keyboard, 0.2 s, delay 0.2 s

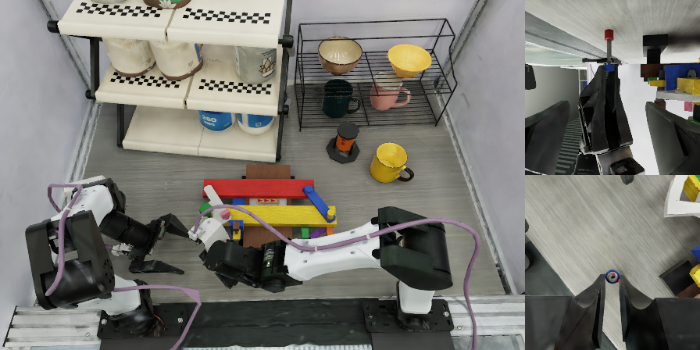R -113 883 301, -60 67 43, 61 3 79, 13. L -197 854 321, 68 71 -16, 24 -1 97, 80. Camera 953, -1 85 53, 100 1 0

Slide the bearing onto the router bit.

R> w1 x13
